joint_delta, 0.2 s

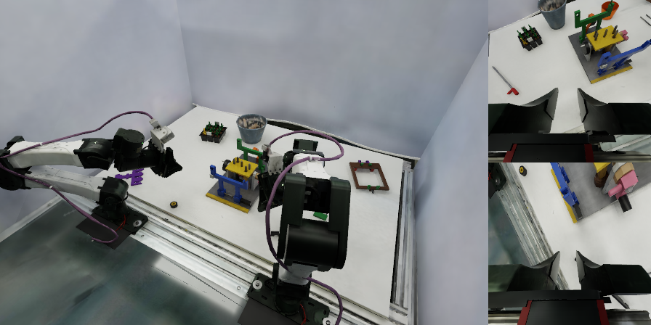R joints 16 72 47 -46 -40 -34, 192 -150 102, 5 68 -73, 85 -41 -32, 35. L joints -59 23 21 -24 -38 -10, 190 187 145, 89 -28 -36, -34 -93 -11, 44. Camera -290 -340 692, 68 37 -63, 47 -88 -1

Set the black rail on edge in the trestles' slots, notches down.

R500486504462579626501 L500500500500500500501
